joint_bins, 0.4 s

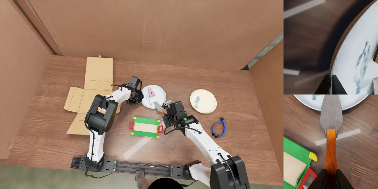R joints 23 80 45 -31 -4 -3, 288 -122 98, 38 20 -90, 45 -90 -1, 11. L joints -20 124 81 -29 16 -46, 418 47 23, 17 -39 -90, 36 -83 43, 4. Camera 17 28 932, 44 2 -90, 8 -100 2

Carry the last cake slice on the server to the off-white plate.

128 128 128 128 128 129 0 128 128 128 128 128 128 0
